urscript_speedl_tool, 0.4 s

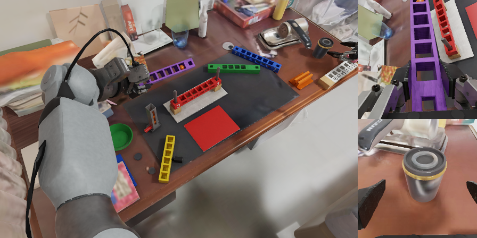R 697 738 820, -54 42 73, 80 -1 59, 99. L -104 556 480, 36 68 64, 43 49 -76, 32. Camera 814, -1 86 52, 100 1 0

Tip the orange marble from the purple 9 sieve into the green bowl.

speedl(in_tool([0.000, 0.000, 0.000, 0.00, 0.00, 0.00]), a=5) # right
rq_move(1) # right
speedl(in_tool([-0.087, 0.006, -0.081, 0.14, -0.13, 0.21]), a=5) # left
rq_move(255) # left
